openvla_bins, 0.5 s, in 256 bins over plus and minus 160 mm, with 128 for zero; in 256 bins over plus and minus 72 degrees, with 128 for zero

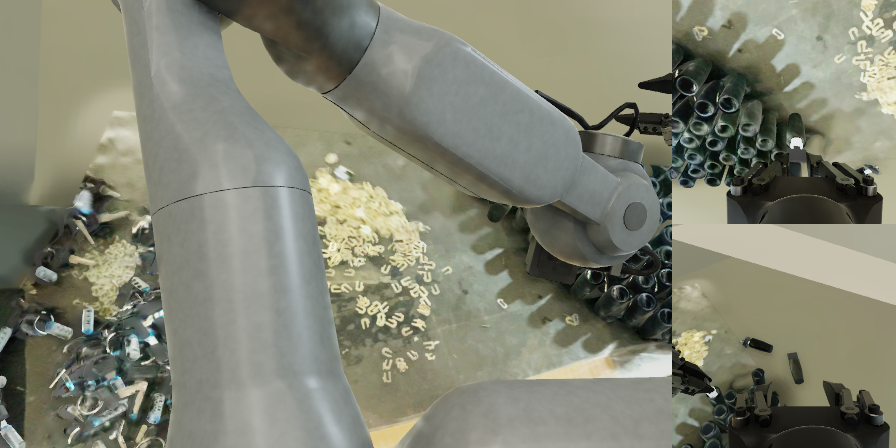R 341 -139 855, -65 -16 74, 61 -69 39, 60. L 205 -41 883, 2 -6 100, -98 -19 0, 21. Camera 839, 7 -43 -90

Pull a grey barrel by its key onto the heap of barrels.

128 128 128 128 128 128 172 129 117 107 129 128 128 0
